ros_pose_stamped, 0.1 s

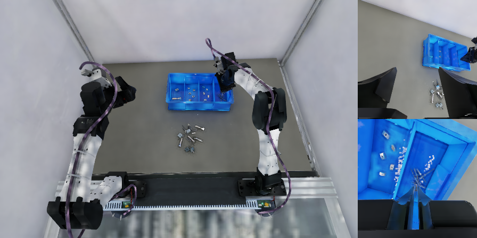R 490 -180 73, 42 14 -90, 31 -95 0, 5. L 332 267 300, 92 -14 -37, 2 -92 39, 84. Camera -149 21 952, 47 3 -88, -1 -100 -4
right_pose: {position: {x: 0.4903, y: -0.1797, z: 0.0728}, orientation: {x: -0.962, y: -0.152, z: -0.225, w: 0.036}}
right_gripper: {position: 0.0053}
left_pose: {position: {x: 0.3324, y: 0.2672, z: 0.3004}, orientation: {x: 0.819, y: 0.119, z: 0.537, w: 0.163}}
left_gripper: {position: 0.0843}

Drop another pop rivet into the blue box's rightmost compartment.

right_gripper: {position: 0.0189}
left_pose: {position: {x: 0.3324, y: 0.2674, z: 0.3005}, orientation: {x: 0.819, y: 0.119, z: 0.537, w: 0.163}}
left_gripper: {position: 0.0844}
